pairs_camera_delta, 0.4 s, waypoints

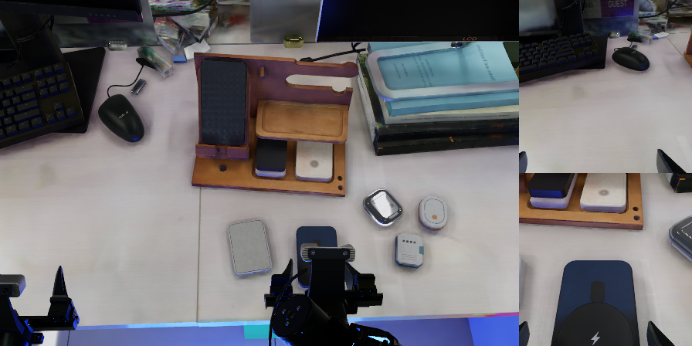R 92 147 839, -1 -51 86, 100 0 1, 80. L -330 145 755, -3 -72 69, 100 1 6, 88. Camera 854, 1 -49 -87

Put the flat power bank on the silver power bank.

R: position x=-67 y=-133 z=+63 rotation rx=-0.1 ry=+2.3 rz=+3.5 grip=-11 | L: position x=+0 y=+0 z=+0
